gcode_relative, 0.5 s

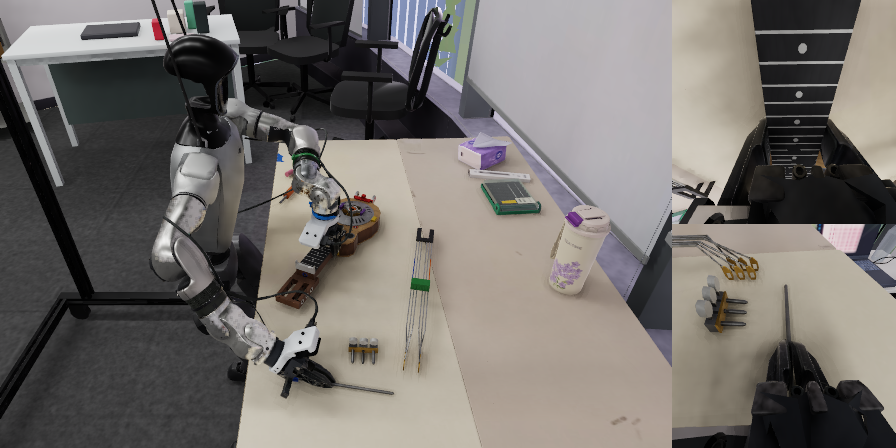R 253 -415 10, 84 -16 -52, -18 -98 0, 5. L 246 -60 26, 0 -1 -100, -89 46 0, 44. Camera 257 -963 768, 1 81 -59, 100 -2 0

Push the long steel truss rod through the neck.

T1 G91 G1 X-23.2 Y27.1 Z39.5 A-2.7 B-5.7 C13.9 S0.0
T2 G91 G1 X0.0 Y0.0 Z0.0 A0.0 B0.0 C0.0 S28.6
